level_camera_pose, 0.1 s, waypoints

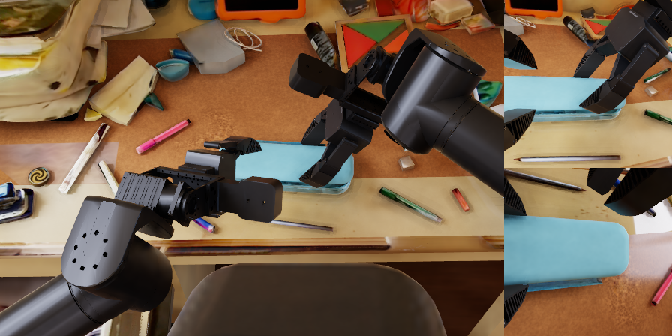R 45 830 542, -51 86 -4, 10 10 99, 72. L -43 770 502, 42 67 62, -8 70 -71, 45. Camera 860, -4 84 54, 100 5 0
R511707386449586496510510599072 L489693376542567562492570429045

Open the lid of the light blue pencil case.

R512705387448583480510529595062 L489694377542567562493570429045
